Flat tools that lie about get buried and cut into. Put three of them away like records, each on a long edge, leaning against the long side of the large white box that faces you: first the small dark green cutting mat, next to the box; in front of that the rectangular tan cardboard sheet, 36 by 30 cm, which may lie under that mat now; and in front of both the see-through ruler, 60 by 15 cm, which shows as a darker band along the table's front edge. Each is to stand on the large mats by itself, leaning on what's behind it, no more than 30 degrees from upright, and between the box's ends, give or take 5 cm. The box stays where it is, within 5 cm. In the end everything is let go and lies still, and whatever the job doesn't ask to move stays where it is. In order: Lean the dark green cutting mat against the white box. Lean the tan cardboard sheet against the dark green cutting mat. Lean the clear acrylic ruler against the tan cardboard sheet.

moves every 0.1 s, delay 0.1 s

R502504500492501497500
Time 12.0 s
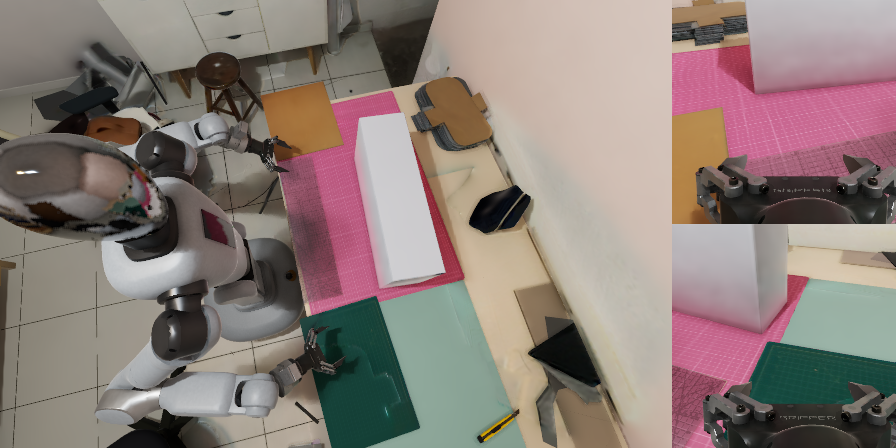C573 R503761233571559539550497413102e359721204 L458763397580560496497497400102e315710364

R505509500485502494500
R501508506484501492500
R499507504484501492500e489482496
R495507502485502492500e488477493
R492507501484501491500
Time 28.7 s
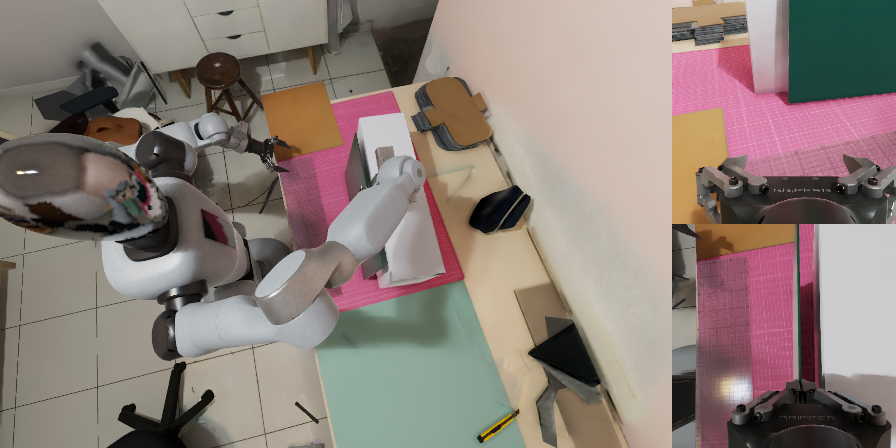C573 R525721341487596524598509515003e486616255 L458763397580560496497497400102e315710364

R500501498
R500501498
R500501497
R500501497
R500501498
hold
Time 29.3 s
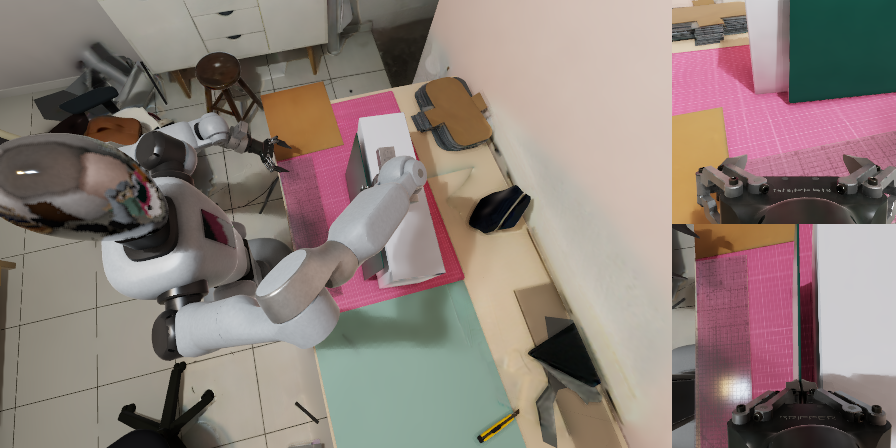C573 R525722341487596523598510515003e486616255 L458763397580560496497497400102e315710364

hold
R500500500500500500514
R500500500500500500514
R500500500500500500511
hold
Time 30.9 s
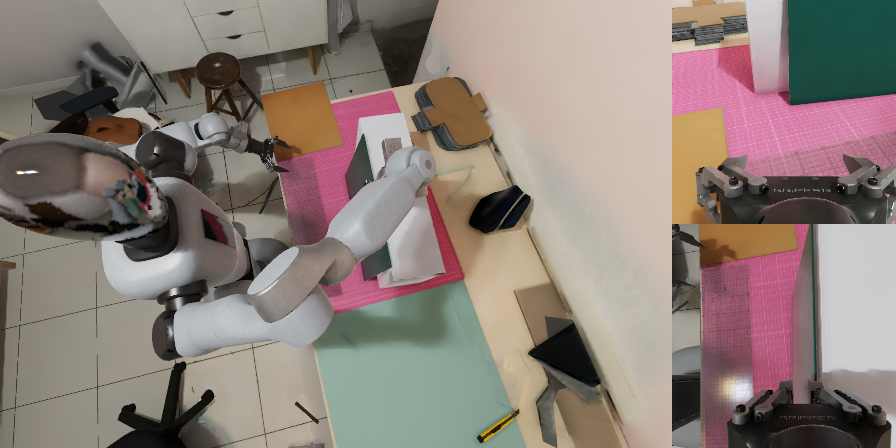C573 R527712341487596524598510516015e484613255 L458763397580560496497497400102e314710364

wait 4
R502499485498501501500 L497502502505501501500
R504497470497501501500 L495504504510503502500
R507496463497502500500 L494505502511504503500e493480510
R504497477 L497503501507503502500e494483512
R502498477498501501500 L495503500507503502500
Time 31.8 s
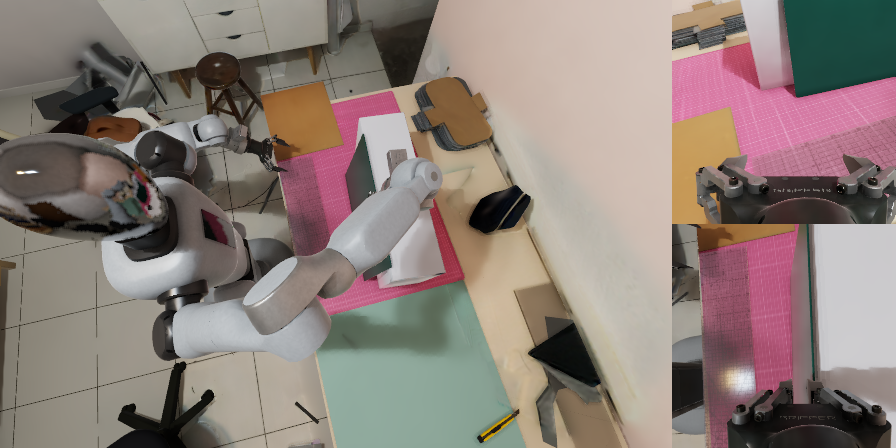C573 R529712330487597520599511512015e483612250 L456764399578563501493511401102e313705366

R503497470497501501500 L493505504510503502500
R507495463496502500500 L493506503511504502500
R503497477 L496503501506503501500
R502497478498501500500 L495504501506503501500
R503497470496502501500 L492506505510503502500e495484504
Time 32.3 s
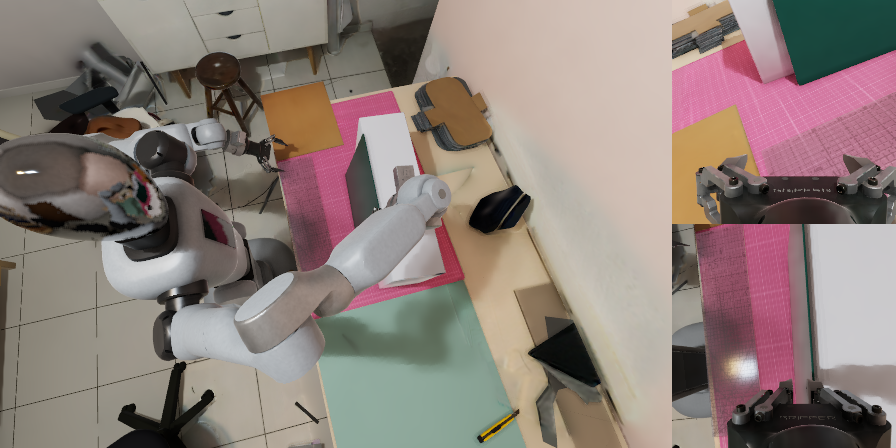C573 R531711316486598515599513510015e481609245 L453767401577564508488527404102e311699367

R506495463496503500500 L490508505511503503500e495482504
R504497477498502500500 L494505501507503501500
R503497477497502500500e492492498 L494505503506503501500
R504496470495502499500e490491498 L489508508510503502500
R506494464495503499500 L487511509511504502500
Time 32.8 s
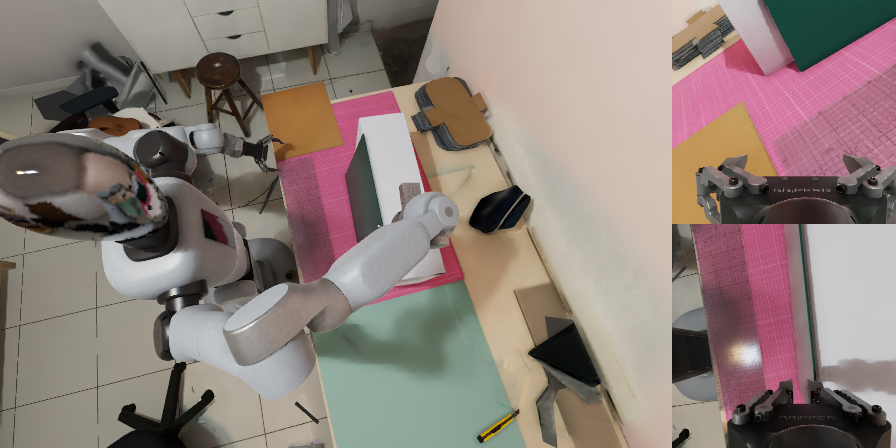C573 R533709301487599508599513505015e478606241 L449770405575564515481543412102e309693368

R503497478497502500500 L491508504506502501500
R503498477497502500500 L489509507506502501500
R503496470495503499500 L487510510510504501500
R505495464495504499500e489491497 L482514513511503502500
R502497478497502499500e491493502 L488510508506502502500
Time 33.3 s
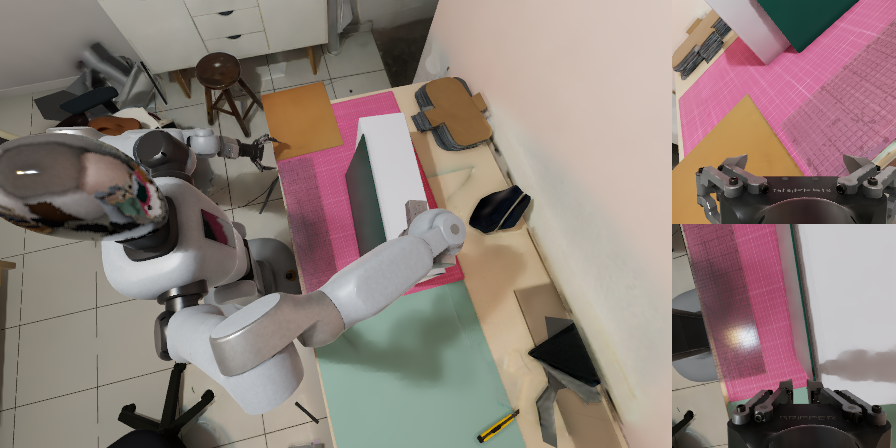C573 R536707285488599501599512498015e474604238 L443774409576562521475557422102e307689367

R503497476496502499500 L487510510506502501500
R503496470495503499500 L485511514510505500500
R505495464494504499500 L479516517510504502500
R502497477497502499500 L485512512506502502500
R502497478497502499500 L485511514506503500500
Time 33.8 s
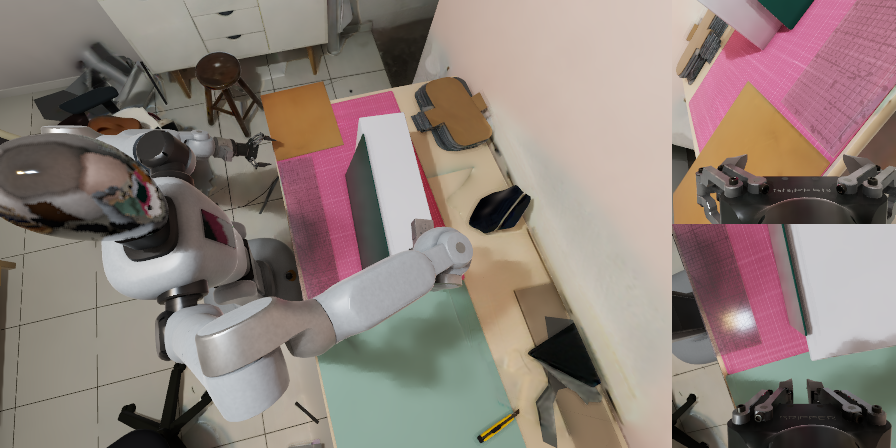C573 R538705272490599494599510493015e471601237 L436779415576560525470567432102e307686366

R503496470495503499500e492494501 L482512519509506500500
R504495464494504498500e491494501 L476517524510505502500
R502497477496503499500 L485510516506503501500
R502497477497503499500 L487509517505504500500
R503496469495503498500 L486509523508507500500
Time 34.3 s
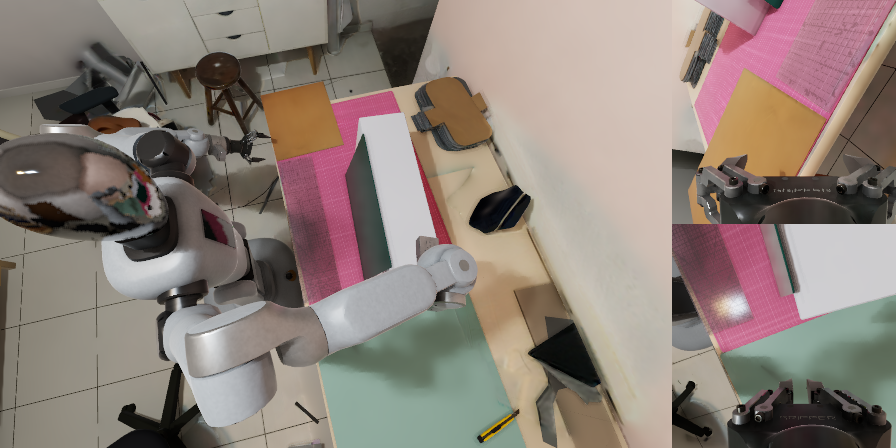C573 R539704258491599486599507487015e468599237 L430783423580555525465576446102e307685367

R503495463494504498500 L480513530510507501500
R501497478496502499500 L486508520506505501500
R502497477496502499500e495497504 L488507519505505501500
R502495470495503499500e494496503 L489505523507508500500
R503494464494504498500 L485508530509508501500
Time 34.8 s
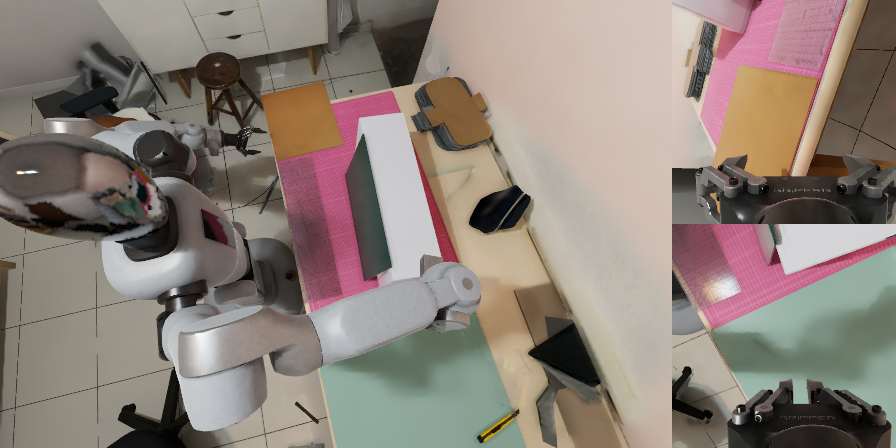C573 R541702242493597477598503481015e466598236 L423787434583552522458582462102e308686373

R502496478497502498500 L489506521506505501500
R502497478497502498500 L491504519505505501500
R503496469495503498500 L492502522506508500500
R503495463494504498500 L489503528507509500500
R502497477496502499500 L491504519505505501500
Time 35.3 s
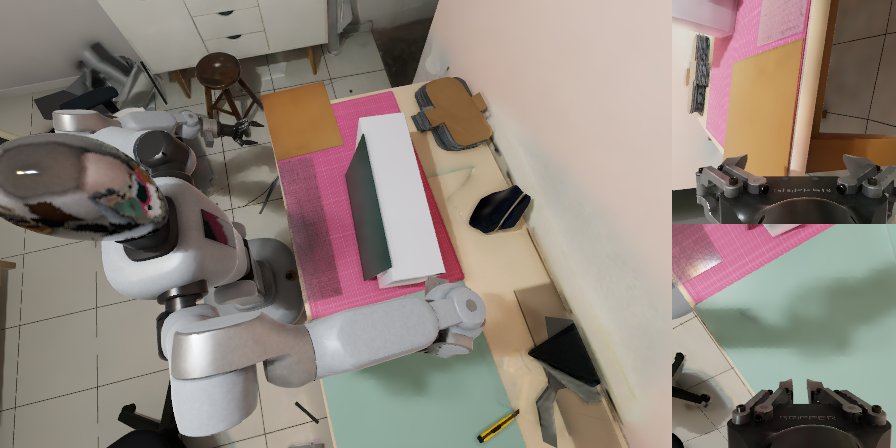C573 R542699227495595469597498476015e464597235 L419789445585550515454586478102e311687381

R502496478496502498500 L493504519505505501500e508493523
R503495471495502498500e497498503 L496502519506508501500e512491530
R502495468495503498500e498498503 L493504521506508502500
R502496477496502498500 L493504515504505501500
R501498489 L502508511e511497520
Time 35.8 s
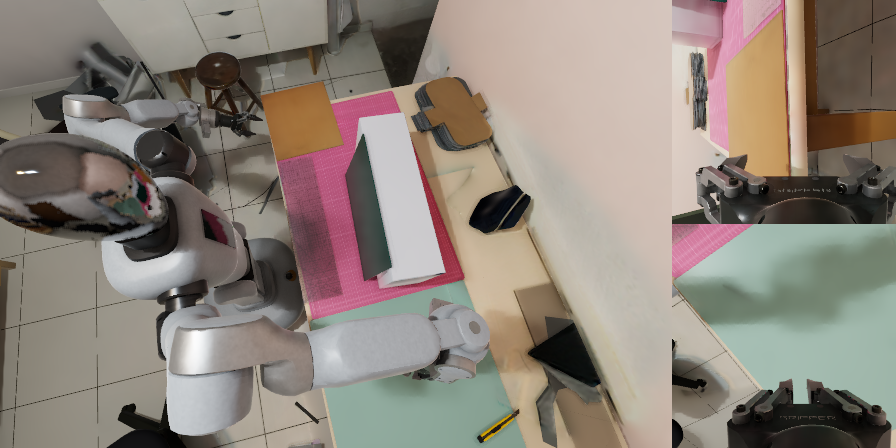C573 R543697214496592461596493472015e463596235 L416790454586549511451587492102e316686392

R500499498 L509511505500501500500e512498522
L509512502
L505510503501501501500
L506507503
L505506502e507498512
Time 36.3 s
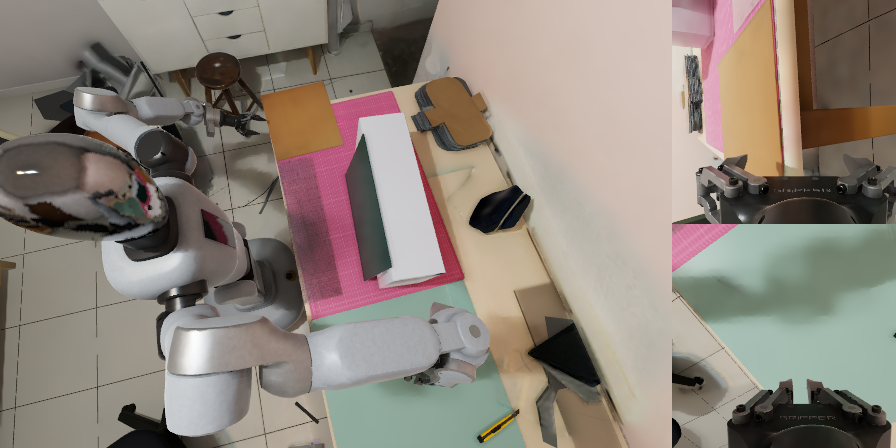C573 R543697213496592461596492472015e463596235 L420794456586550510451587493102e320687398

Re501500506 L504505502e508496513
Re501500506 L503506501
L502506501
L504505502
L503502502
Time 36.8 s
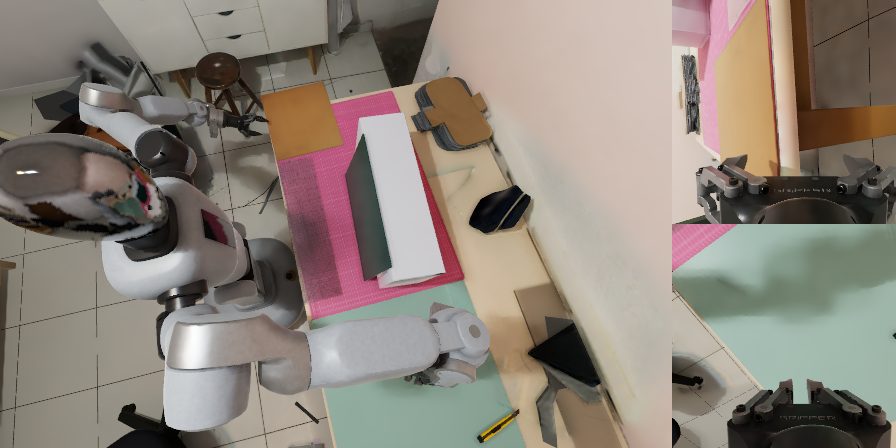C573 R543697213496592461596492473015e463596236 L422797456586550509451587493102e322687401

Le504496507
Le504496506
hold
hold
hold
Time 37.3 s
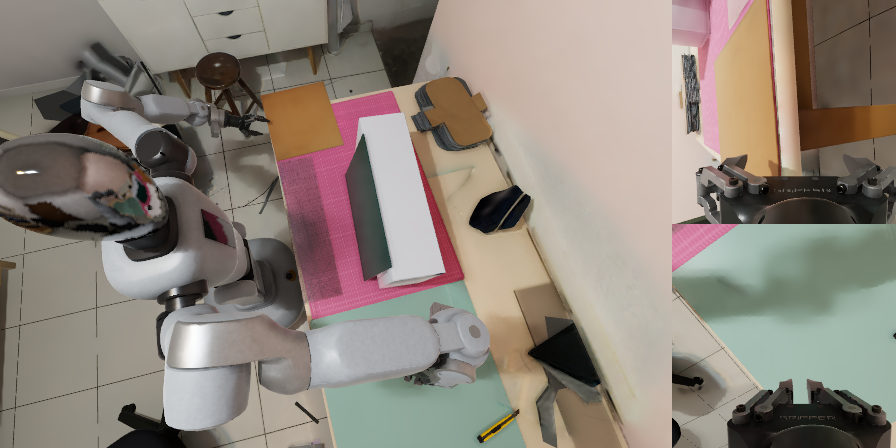C573 R543697213496592461596492473015e463596236 L423797456586550510451587494102e324688403

L512508501
L525515503
L529513503
L515510503
L502510501
L499510501
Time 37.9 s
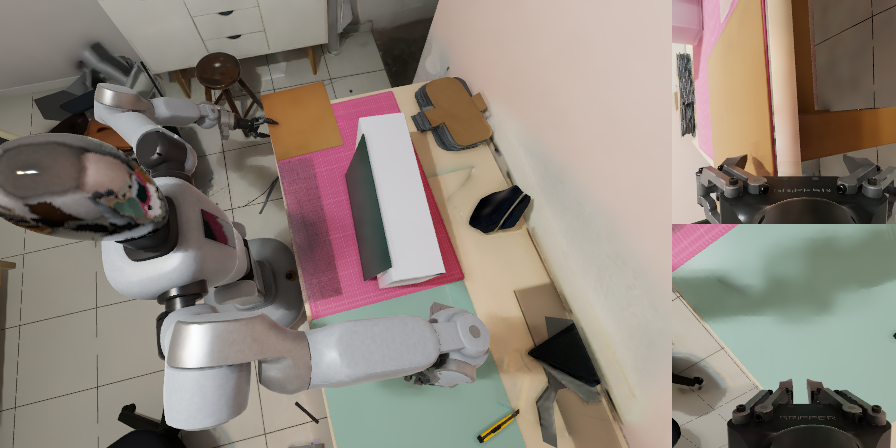C573 R543697213496592461596492473016e463596236 L431803457586550509450587493102e328693406

L501509501e506505505
L489508497e502499502
L477508494
L470507492
L469507492
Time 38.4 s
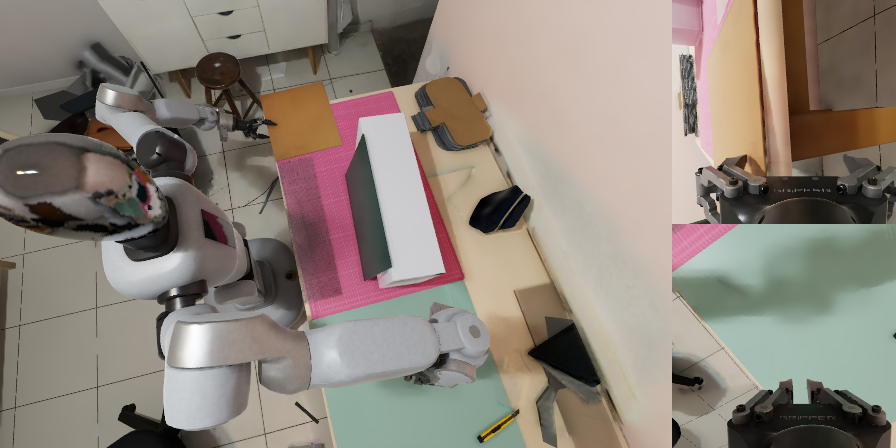C573 R543697213496592461596492473016e463596236 L427803456587548510453588494102e327693406

L475507494
L481507496
L487497497500501499500
L490487498500501495500
L497484500501500490481
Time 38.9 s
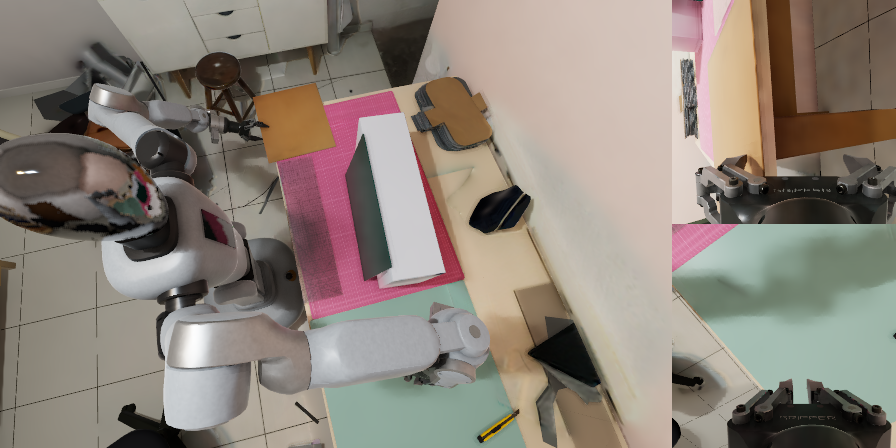C573 R543697213496592461596492473016e463596236 L420801454589545509455589494102e325693403

L503486501502499486482
L502491500501499485469
L500492501501499485478e509525498
L501492502502499485469e511525500
L501493501502500486479
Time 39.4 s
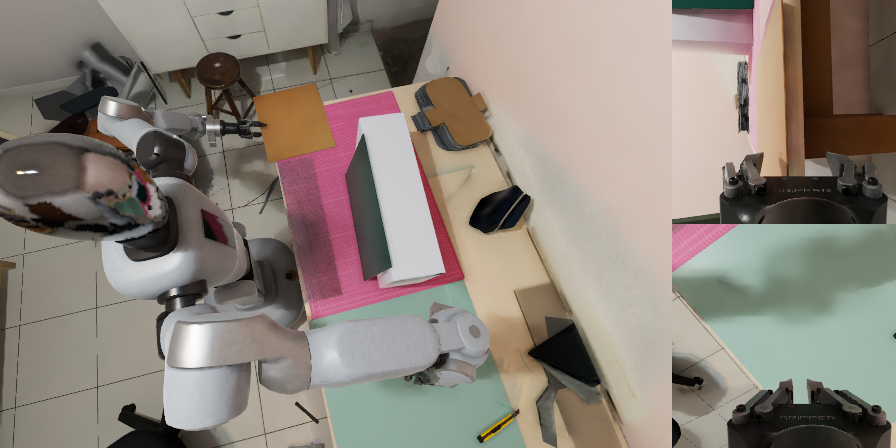C573 R543697213496592461596492473016e463596236 L422794453598518510482598497061e327703400

L501492502502499486469
L500492502502499486478
L500497501501500492487
L499501503
L499500502
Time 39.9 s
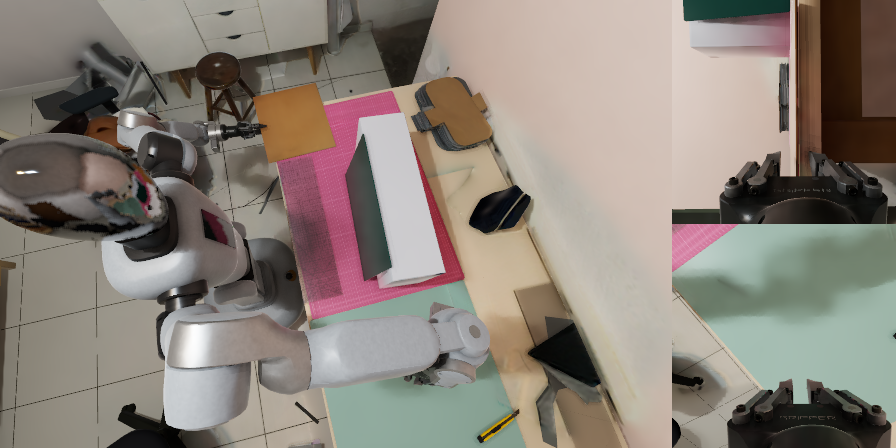C573 R543697213496592461596492473016e463596236 L423791454599500510500600500031e332713398

hold
hold
L501499500500500499469
L501499500500500499469
L500500500500500500480
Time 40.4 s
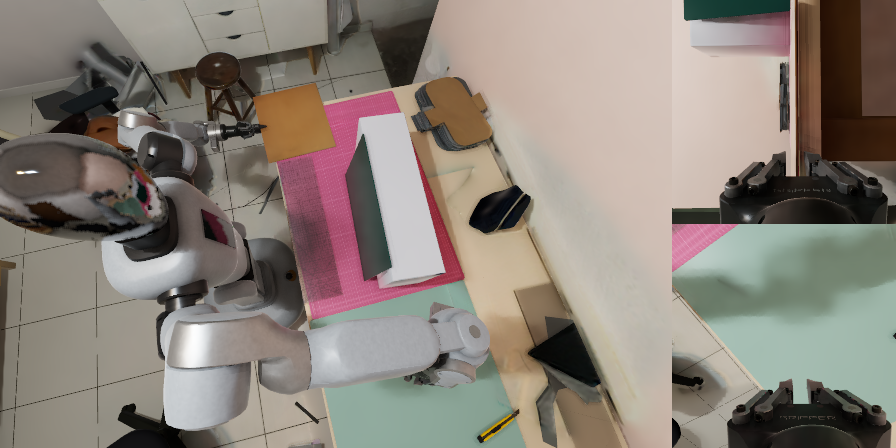C573 R543697213496592461596492473016e463596236 L423791454599500510500600500003e331712399

hold
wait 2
L501486500499500502497
L501472500498500505497
L503464499499501505497
L506462496499501504497
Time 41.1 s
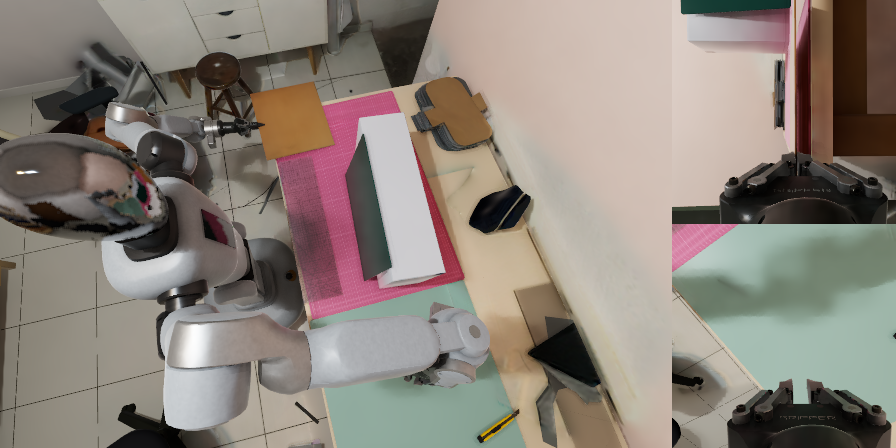C573 R543697213496592461596492473016e463596236 L422783455599507511493600498003e327703400

L505477496
L505490496
L503498499
hold
hold
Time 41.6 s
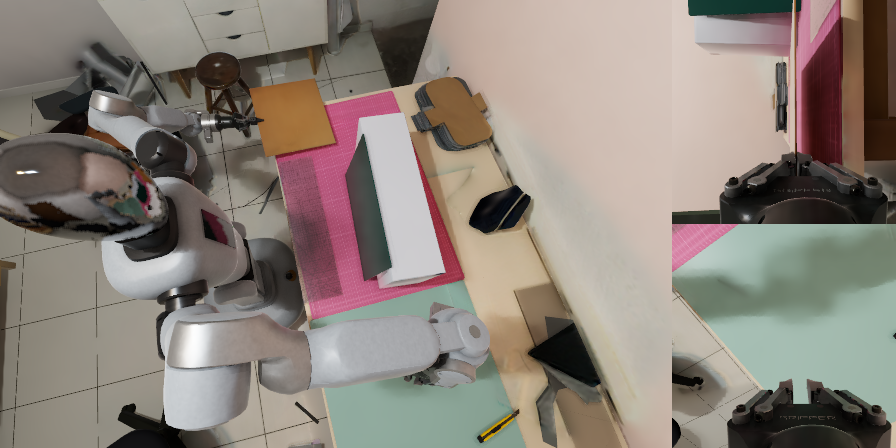C573 R543697213496592461596492473016e463596236 L423778454599509510491600497003e322689400

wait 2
L501487482500501503497
L502475463500503506497
L510466452498505509497
L518463454497505511497
L525460456497506512497
L527461456497506513497e487454471
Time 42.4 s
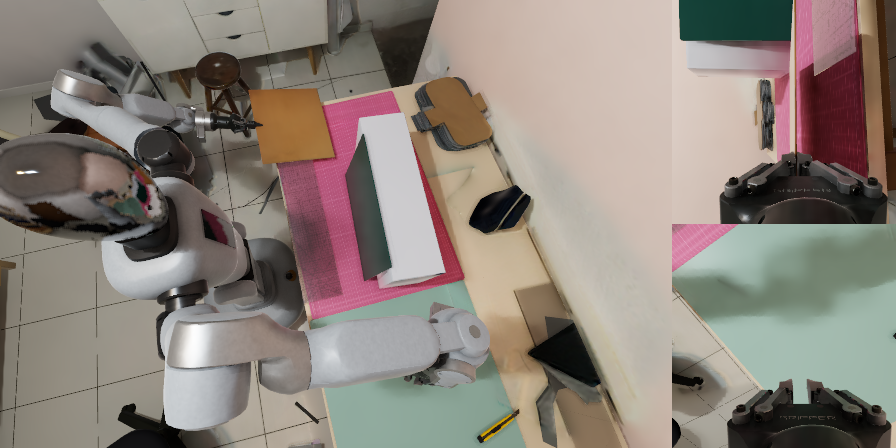C573 R543697213496592461596492473016e463596236 L427764436596529504471596496003e316668394

L529461458497505514497e484468462
L530459460497505514497
L534460458497506514497
L533462459497506515497e491502478
L533463459497506515497e496507494
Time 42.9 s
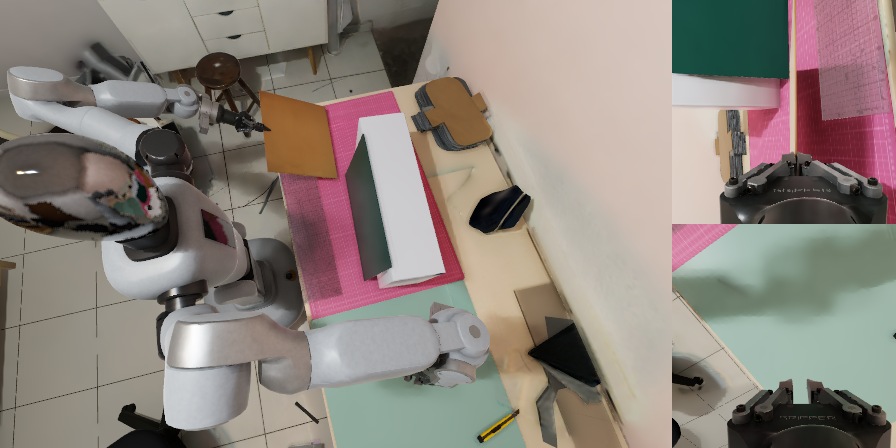C573 R543697213496592461596492473016e463596236 L440747418582557495443582492003e313655385

L535463461499506515497
L535467461499506515497
L534470461498506516497e524513552
L529475468499505514497e530521555
L526477475500504510497
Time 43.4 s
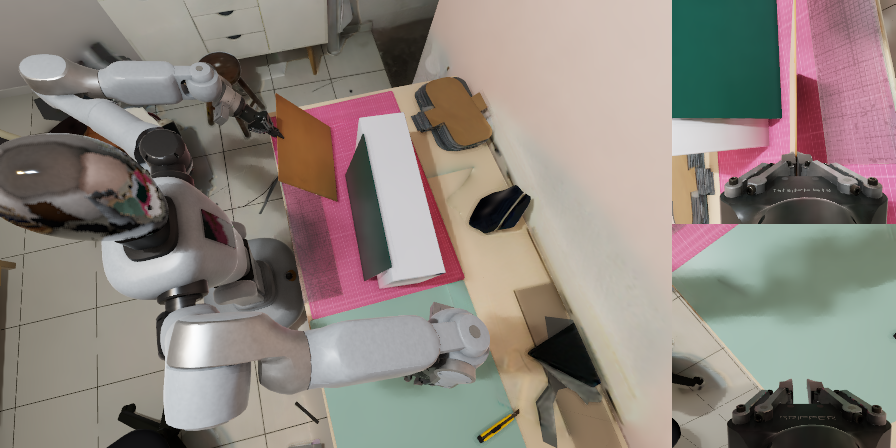C573 R543697213496592461596492473016e463596236 L456731399561578486421561494003e321659399

L523481479500503510497
L514489488500502505497e528521533
L515489489500501505497e534526533
L519487484499500509497
L526482478499502509497
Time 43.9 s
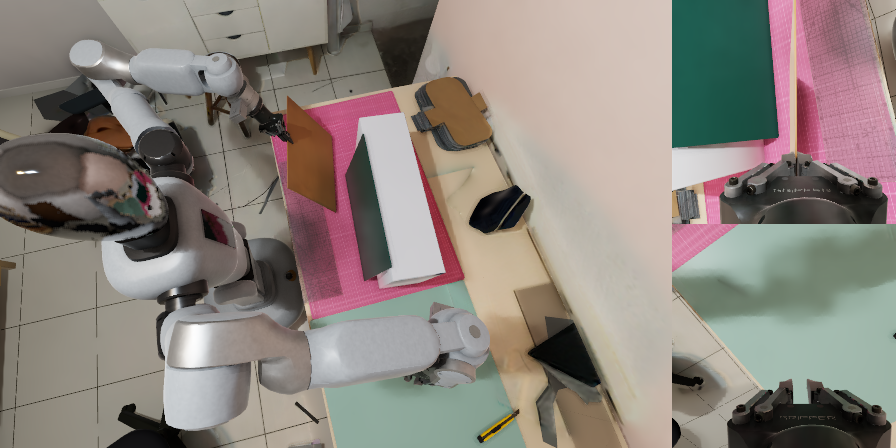C573 R543697213496592461596492473016e463596236 L465724389548586483412548496003e342668421

L516489490500501506497e546512526
L516490489499501506497e549511522
L521489484499500509497
L527486478499501509497
L517490489500500505497
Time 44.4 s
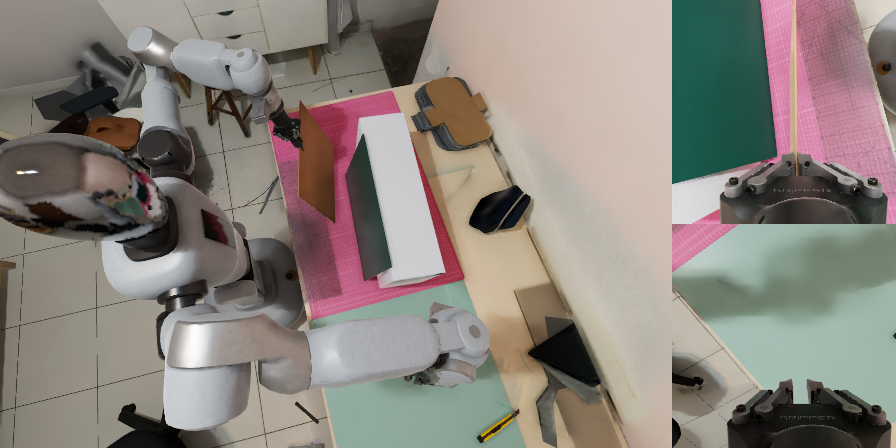C573 R543697213496592461596492473016e463596236 L475719380533593481406533497003e373670435

L517492490500499505497
L521491484499499509497
L527490479499500510497
L518493493501498506497
L517495490500498505497
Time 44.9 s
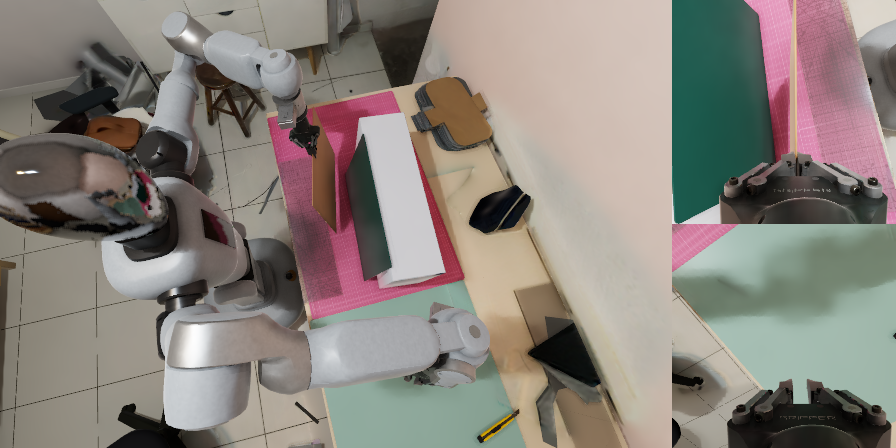C573 R543697213496592461596492473016e463596236 L485715371522596481402522497003e399660436

L521495483500498508497
L527494479500499509497e549463484
L518496491500498505497
L518498492501497505497
L523499483500497507497
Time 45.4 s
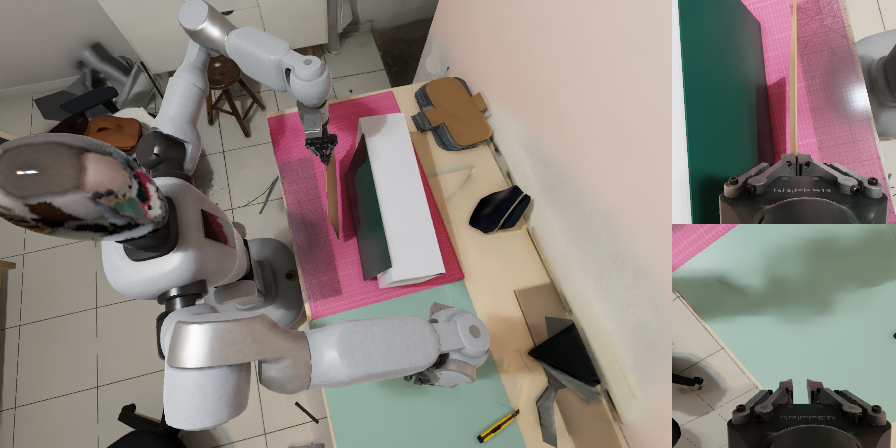C573 R543697213496592461596492473016e463596236 L494713363511598481401510494003e417648431

L527499478500497508497e541469474
L517499490500497505497e519472482
L519500493501497503497
L523503484501496505497
L527506478501496506497e536476466
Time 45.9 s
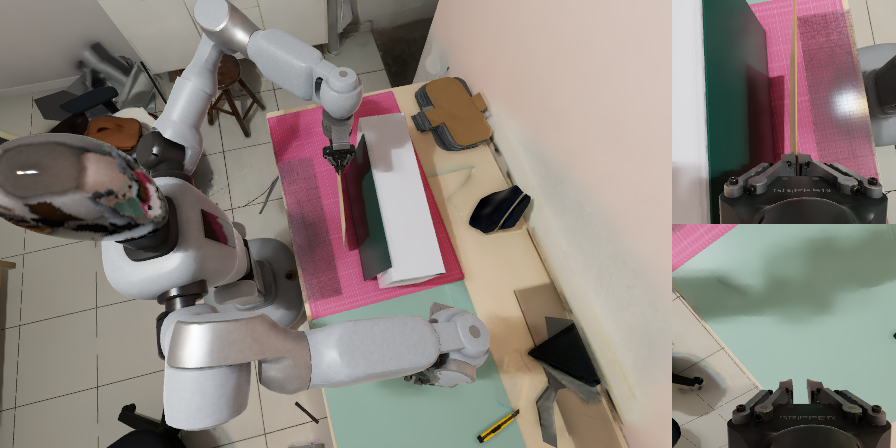C573 R543697213496592461596492473016e463596236 L504713352501598481400499490003e432639420

L518503491501496503497
L518504497501496503497
L520507493500497504497
L518508491500498504497e519486475
L514508499500498504497e512483478
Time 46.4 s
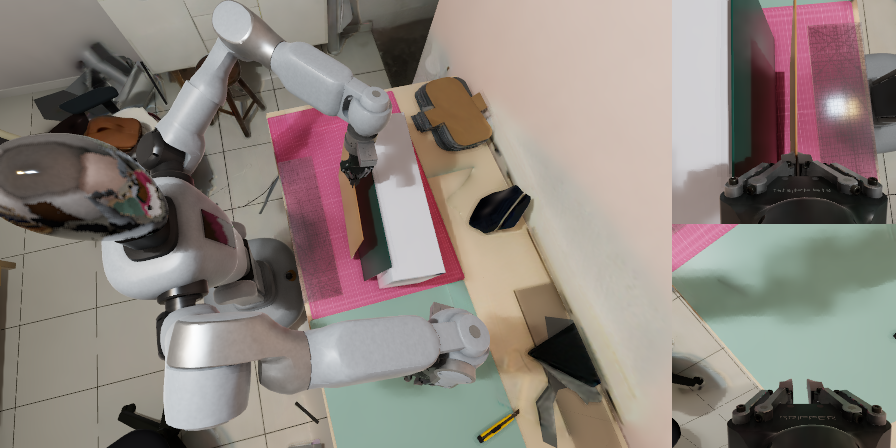C573 R543697213496592461596492473016e463596236 L513717345494598480401491486003e444633409

L514507507501498502497
L512507507500498502497
L506504504e504490488
L505504502e503485485
L507503505501500501497
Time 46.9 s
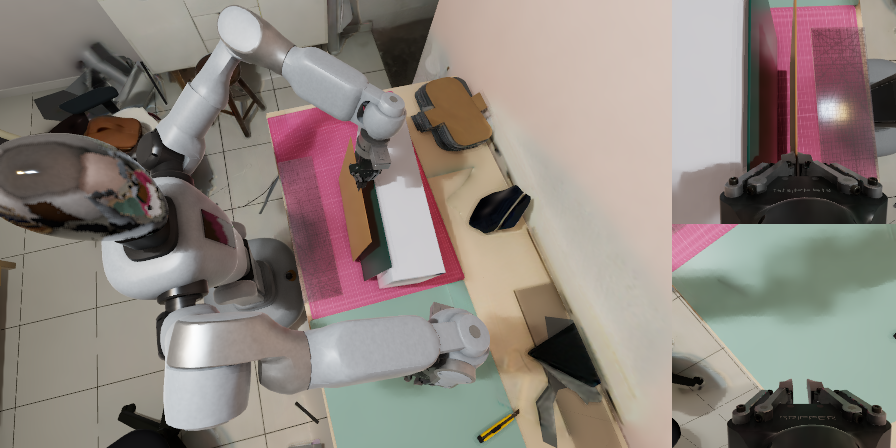C573 R543697213496592461596492473016e463596236 L518719346491598481402488485003e448628401

L506504505
L505504503
L504504503500500502497e504488484
L504504502e505485479
L506501507
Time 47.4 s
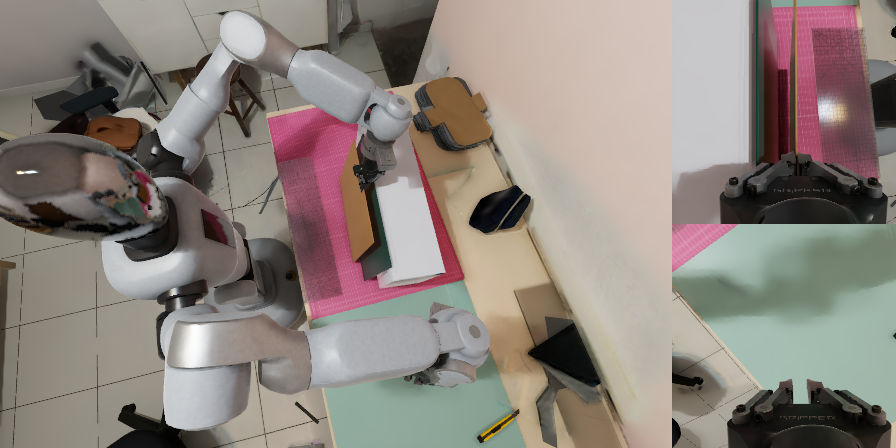C573 R543697213496592461596492473016e463596236 L520722346488597480402485485003e450625396

L504499505
L501499502e500497496
hold
L500500503
hold
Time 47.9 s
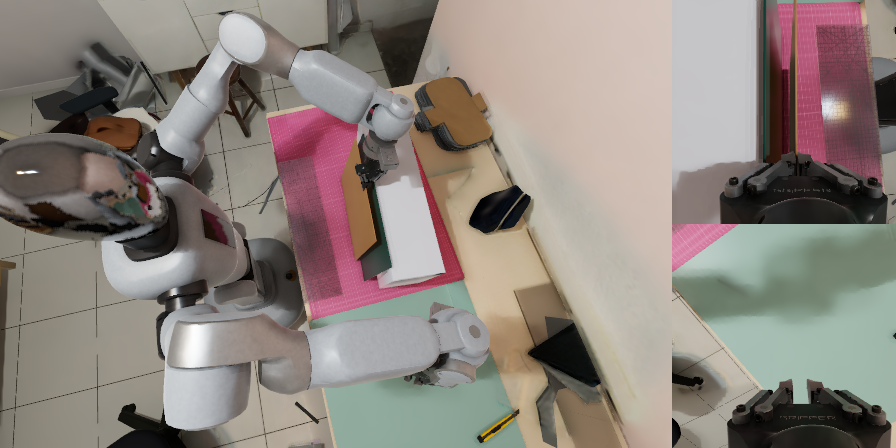C573 R543697213496592461596492473016e463596236 L521722347489598481402486485003e451623394

hold
hold
L500500501500500501514
L500499500500500501514
L501500500500500500511
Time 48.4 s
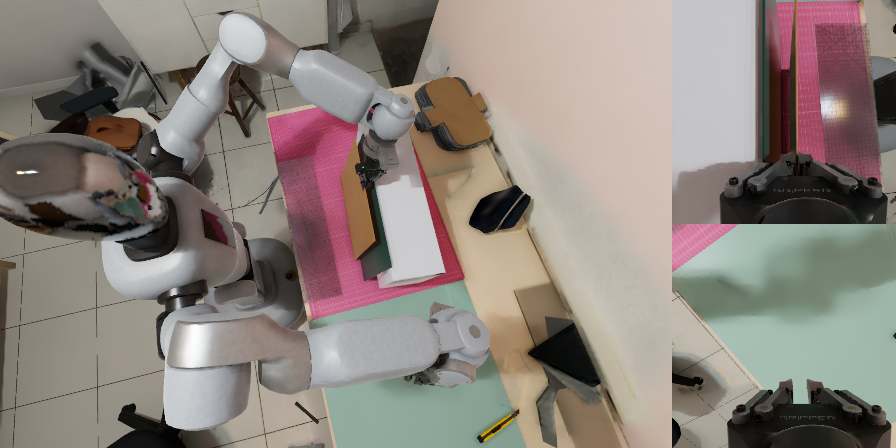C573 R543697213496592461596492473016e463596236 L521721347488597481402485485012e451623394

hold
hold
hold
hold
L503491500
L506482501
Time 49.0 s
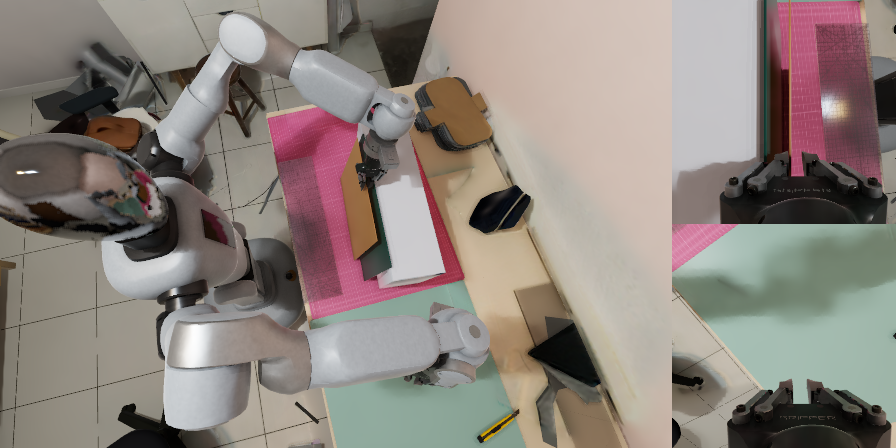C573 R543697213496592461596492473016e463596236 L521721347487597481402484485015e451622392

L510477502
L511476502e499484483
L507486501e499487485
L505494503
L501500502
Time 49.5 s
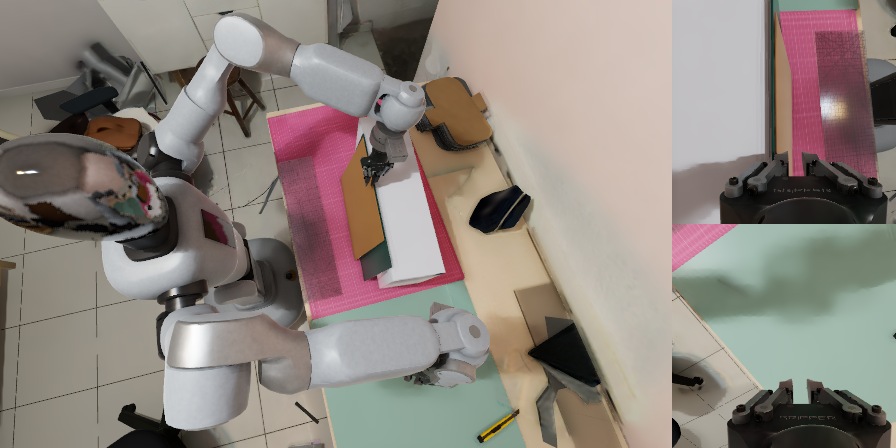C573 R543697213496592461596492473016e463596236 L524713347488597481402485485015e450618389

hold
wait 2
L494499503500505494500
L489498507500510487500
L481499507499512486500
L476503504499513487500
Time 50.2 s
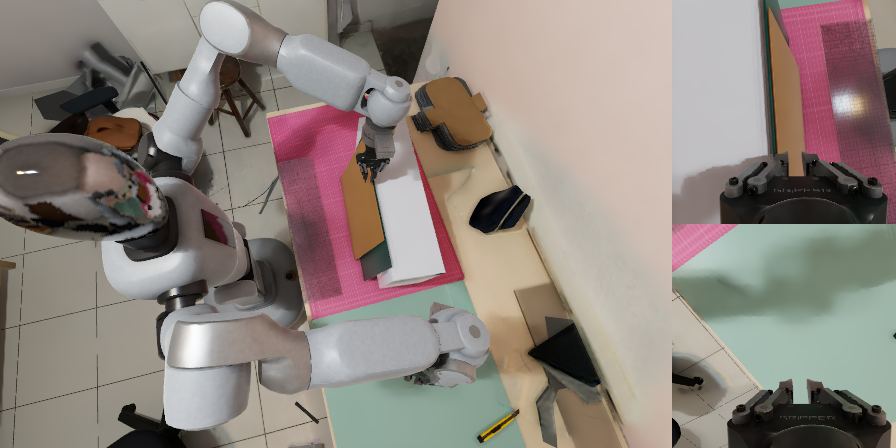C573 R543697213496592461596492473016e463596236 L522712351502598481400501495015e441616396

L472509503499514488540e459494529
L470512503498514488540e458499530
L467519504498512490540
L465523503498510492540
L469521501499509493540
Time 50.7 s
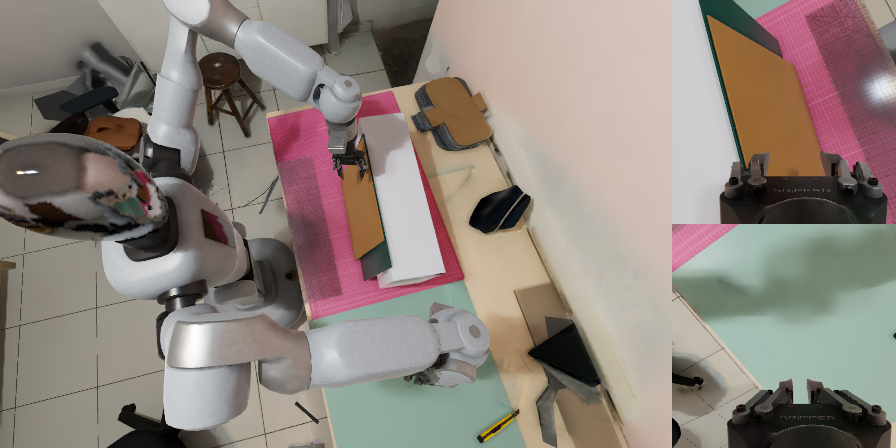C573 R543697213496592461596492473016e463596236 L509719354518595477404523517069e422617412

L471522500499508495532
L471524499498507496517
L470526499498506496506
L480515498499503498500
L481516497498503499500
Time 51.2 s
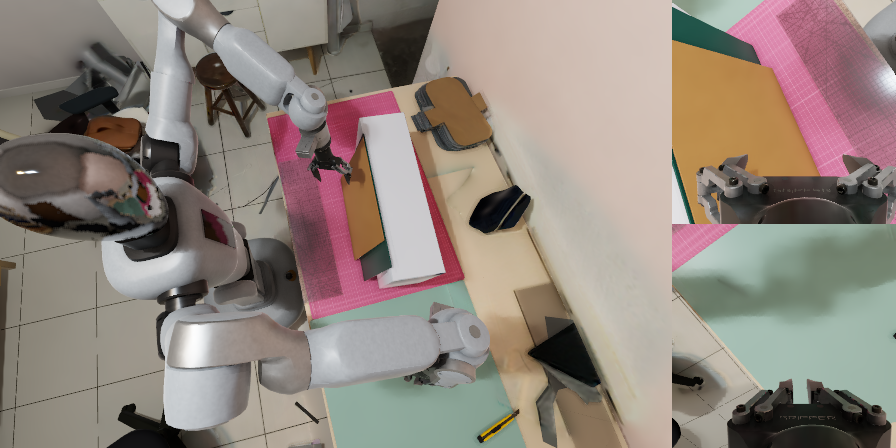C573 R543697213496592461596492473016e463596236 L496730354523593472408530526101e410624422

L481521500498503497500e484519516
L472528499498503498500
L481517497
L482517497499502500500
L482522499499502498500
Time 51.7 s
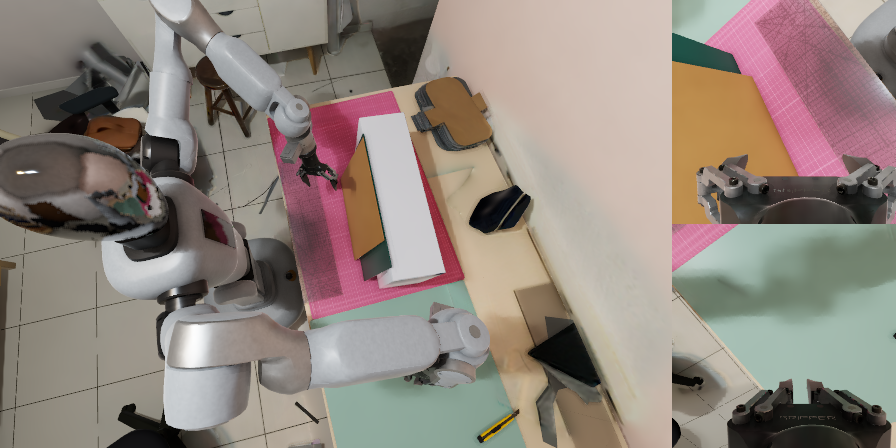C573 R543697213496592461596492473016e463596236 L488740355526592469411535530101e404631427

L474528498498502499500
L482518497
L483517496
L482523498499501498500
L474529497e484527511
